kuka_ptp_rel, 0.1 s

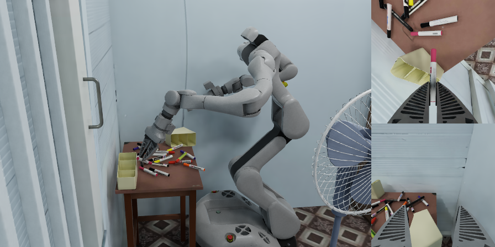R joints -129 3 8 -162 4 -17 6, 329 -254 236, 92 1 -40, 1 -100 0, 119. L joints 12 68 47 -109 37 -7 -64, 605 295 158, 49 -4 -87, -61 70 -37, 14. Camera 559 1782 870, -10 -93 -34, -99 11 0

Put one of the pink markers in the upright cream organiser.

R: GRIP(119.0)
L: PTP_REL {A1 -0.68, A2 -0.59, A3 0.85, A4 -0.26, A5 4.06, A6 -0.60, A7 0.42}
L: GRIP(0.0)
